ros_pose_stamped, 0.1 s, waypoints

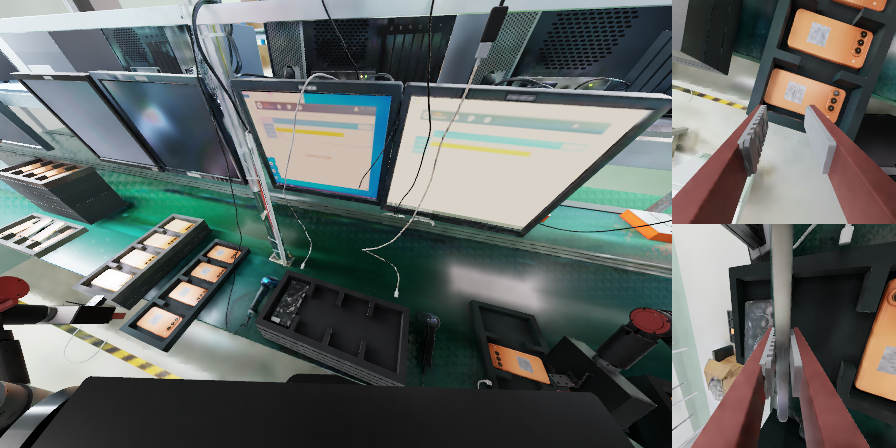R 160 -562 122, -37 25 -90, 89 -18 -42, 9. L 339 739 149, 35 1 -94, 3 -100 0, 30. Base. Head 0 41. Camera 108 -3 789, 73 2 -68, 3 -100 -1
right_pose: {position: {x: 0.1603, y: -0.5623, z: 0.1224}, orientation: {x: -0.764, y: -0.603, z: 0.072, w: 0.217}}
right_gripper: {position: 0.0087}
left_pose: {position: {x: 0.3387, y: 0.7387, z: 0.1488}, orientation: {x: -0.984, y: -0.014, z: -0.176, w: 0.002}}
left_gripper: {position: 0.0298}
base: {forward: 0.0000, left: 0.0000, turn_left: 0.000}
head: {pan: 0.000, tilt: 0.720}

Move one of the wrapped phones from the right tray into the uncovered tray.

right_pose: {position: {x: 0.1796, y: -0.5147, z: 0.1303}, orientation: {x: -0.795, y: -0.559, z: 0.049, w: 0.228}}
right_gripper: {position: 0.0000}
left_pose: {position: {x: 0.3394, y: 0.7386, z: 0.1491}, orientation: {x: -0.984, y: -0.013, z: -0.176, w: 0.002}}
left_gripper: {position: 0.0300}
head: {pan: 0.000, tilt: 0.716}
